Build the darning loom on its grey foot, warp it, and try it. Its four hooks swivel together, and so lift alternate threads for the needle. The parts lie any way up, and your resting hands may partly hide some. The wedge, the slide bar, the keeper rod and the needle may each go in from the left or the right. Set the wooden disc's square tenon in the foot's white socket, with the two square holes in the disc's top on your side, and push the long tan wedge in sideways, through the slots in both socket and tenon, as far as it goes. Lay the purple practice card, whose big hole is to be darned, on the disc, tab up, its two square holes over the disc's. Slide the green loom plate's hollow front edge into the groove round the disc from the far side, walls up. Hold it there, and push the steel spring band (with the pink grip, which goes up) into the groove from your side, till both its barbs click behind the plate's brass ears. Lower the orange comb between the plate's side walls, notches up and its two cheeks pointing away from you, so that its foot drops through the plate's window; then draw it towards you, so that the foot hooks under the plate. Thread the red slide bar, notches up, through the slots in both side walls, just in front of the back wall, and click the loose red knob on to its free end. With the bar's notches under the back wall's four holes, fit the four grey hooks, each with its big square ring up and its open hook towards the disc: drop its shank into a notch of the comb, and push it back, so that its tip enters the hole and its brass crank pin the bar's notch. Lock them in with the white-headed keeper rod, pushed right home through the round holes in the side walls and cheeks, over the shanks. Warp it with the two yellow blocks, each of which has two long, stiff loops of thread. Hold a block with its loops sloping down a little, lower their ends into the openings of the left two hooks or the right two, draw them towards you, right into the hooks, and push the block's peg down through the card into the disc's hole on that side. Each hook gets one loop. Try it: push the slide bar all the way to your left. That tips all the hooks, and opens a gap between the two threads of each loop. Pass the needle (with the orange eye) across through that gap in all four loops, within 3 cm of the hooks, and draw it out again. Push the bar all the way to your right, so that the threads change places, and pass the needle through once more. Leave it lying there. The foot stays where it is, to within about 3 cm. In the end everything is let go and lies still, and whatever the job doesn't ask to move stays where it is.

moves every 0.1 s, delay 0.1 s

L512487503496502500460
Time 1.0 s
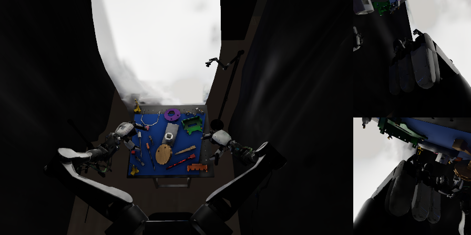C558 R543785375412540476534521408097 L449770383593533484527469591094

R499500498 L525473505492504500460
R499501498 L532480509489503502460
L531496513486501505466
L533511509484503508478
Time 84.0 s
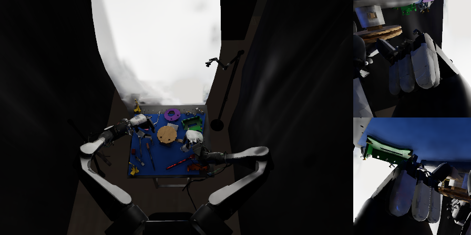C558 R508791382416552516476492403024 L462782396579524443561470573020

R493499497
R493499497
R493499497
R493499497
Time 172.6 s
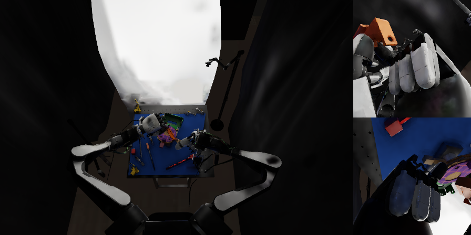C558 R503767370412536530453428449041 L484763394577560477564428525003

L497500514497498503500
L493501529493496505500
L493500530495496504500
L497500530495493505500
L503501529491492506500
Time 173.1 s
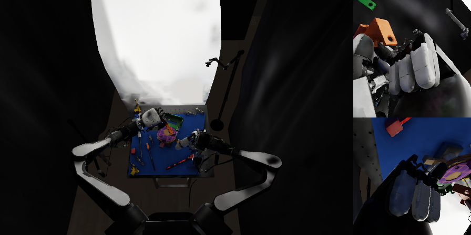C558 R503767370412536530453428449041 L482763404574563476567435535003

L507500528489490506500
L506499528490489506500
R501497509506497504500 L506498524490489505500
R501494519511495508500 L505497522490488505500
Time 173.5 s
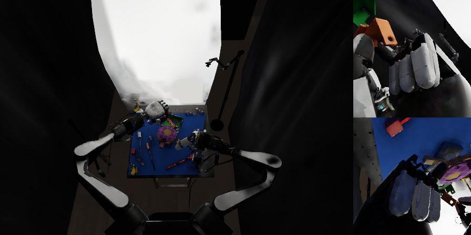C558 R503767371411533530455428446041 L484763414572566476566447554003

R502492526514494509500 L505497519490488505500
R501491528514493508500 L505496517490488505500
R501490528515492507500 L505495514489488504500
R501489527515492506500 L504495512489488504500
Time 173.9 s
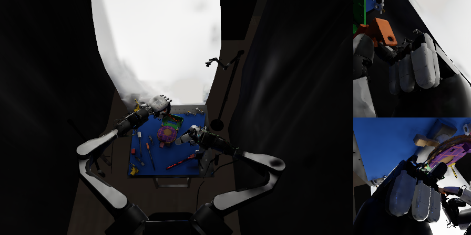C558 R502763380405517524470437428041 L486762421571567479558461571003

R502489524514491505500 L503495509489489504500
R502489522514490505500 L503495507489489504500
R503490518514489504500 L503495504489489504500
R505492515514489503500 L503496501488489504500
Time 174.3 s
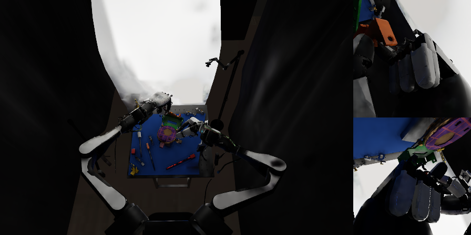C558 R502758388401507512486452413041 L486761424570569480547476585003

R506493512513488502500 L503498497488489505500
R507494510513488501500 L503499494488490505500
R507495507512487501500 L502508491489492505500
R508497504512486500500 L503515488489492505500
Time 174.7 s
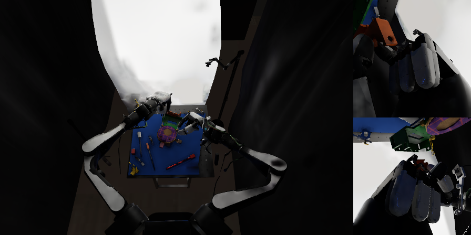C558 R503756391400506494504469405041 L486761422569570479535493593003

R509498501511487500500 L502512492493495504500
R510500498511486499500 L502506496497499502500
R512502495510485499500 L502501499
R514503494509485499500
